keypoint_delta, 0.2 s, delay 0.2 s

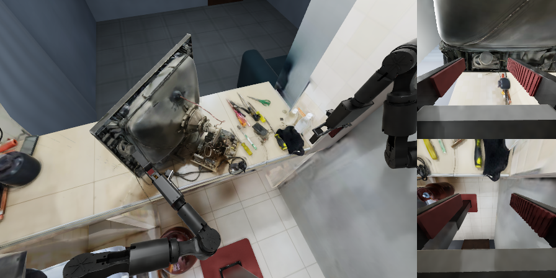R 471 629 379, 1 100 -1, 95 -1 32, 86. L -246 579 264, -71 0 71, 0 100 0, 81. Camera 864, 0 86 51, 100 0 0

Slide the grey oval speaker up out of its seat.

R500500500500500500500500500 L496501522489477488489521488
